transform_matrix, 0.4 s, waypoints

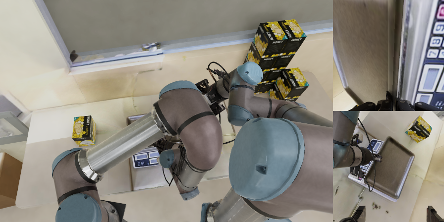R 491 -75 512, 20 40 -90, 69 59 42, 88. L 433 126 149, 39 67 -63, -73 -19 -65, 5. Camera -53 23 1322, 52 5 -85, 9 -100 0
right matrix: -0.695 0.691 0.200 0.491 0.702 0.591 0.397 -0.075 0.156 0.417 -0.896 0.512; gripper: 0.088
left matrix: 0.561 -0.732 0.387 0.433 -0.716 -0.194 0.671 0.126 -0.416 -0.653 -0.633 0.149; gripper: 0.005

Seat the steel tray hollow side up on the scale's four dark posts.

right matrix: -0.694 0.695 0.190 0.491 0.703 0.595 0.389 -0.075 0.157 0.403 -0.901 0.512; gripper: 0.087
left matrix: 0.559 -0.733 0.388 0.434 -0.718 -0.194 0.668 0.119 -0.414 -0.652 -0.635 0.144; gripper: 0.000
